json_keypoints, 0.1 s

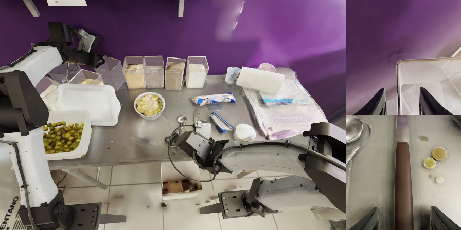R 242 -158 14, 68 -10 -72, -13 -99 2, 49. L 621 262 134, 67 -37 -65, -48 -88 1, 33. Camera -23 -9 623, 54 -8 -84, -8 -100 4
{"right": {"points": [160.3, -146.3, 100.7, 246.8, -124.0, 13.5, 238.1, -192.3, 14.5]}, "left": {"points": [540.6, 307.4, 211.6, 607.7, 239.2, 134.5, 633.3, 285.7, 133.9]}}

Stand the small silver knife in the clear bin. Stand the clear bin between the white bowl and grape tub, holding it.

{"right": {"points": [162.5, -146.1, 99.8, 247.9, -122.0, 12.1, 239.9, -189.4, 12.1]}, "left": {"points": [540.8, 308.0, 206.1, 609.3, 242.1, 128.4, 633.2, 288.2, 127.6]}}
